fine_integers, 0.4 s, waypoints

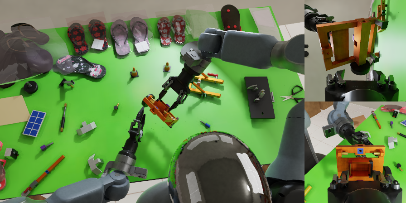R 440 -30 164, -35 61 -71, 86 50 0, 54. L 448 47 118, 88 -48 2, 0 -5 -100, 69. Camera -38 104 1206, 43 -8 -90, -18 -98 0
44000,-2988,16370,-12060,-20984,-4977,5397,44842,4735,11819,-9554,15408,-16107,6877

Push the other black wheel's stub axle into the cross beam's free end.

43979,-2982,16369,-12049,-20984,-4966,1325,48021,11582,12871,-13624,11319,-16855,7552
